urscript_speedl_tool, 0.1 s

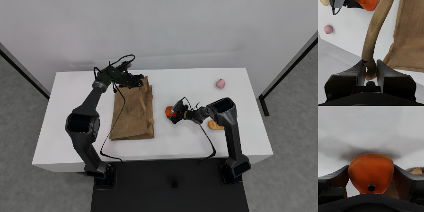R 73 1067 517, -58 69 44, -61 -1 -80, 76. L -111 811 562, 51 80 32, -84 54 -1, 16. Camera 1092, -1 88 47, 100 1 0

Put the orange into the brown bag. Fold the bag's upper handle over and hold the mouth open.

speedl(in_tool([-0.003, -0.002, 0.001, 0.00, 0.00, 0.00]), a=5) # right
rq_move(164) # right
speedl(in_tool([0.000, 0.000, 0.000, 0.00, 0.00, 0.00]), a=5) # left
rq_move(232) # left
